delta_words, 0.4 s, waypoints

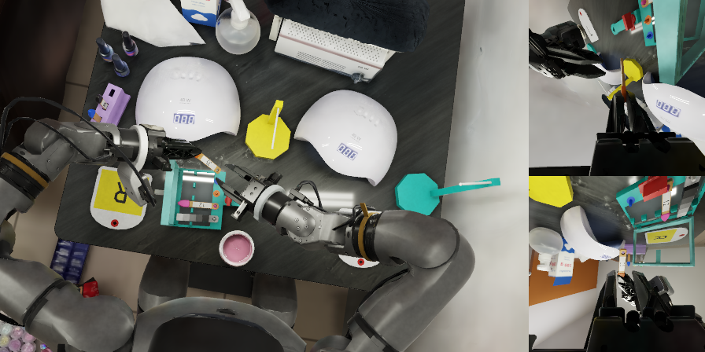R 18 729 97, -68 52 52, -57 7 -82, 23. L -35 724 137, 84 54 6, -51 75 43, 5. Camera 859, 11 99 13, 99 -11 0

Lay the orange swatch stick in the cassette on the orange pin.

R left 24 down 15 away 17 tipleft 1 open 1 L right 0 tipaway 0 close 4
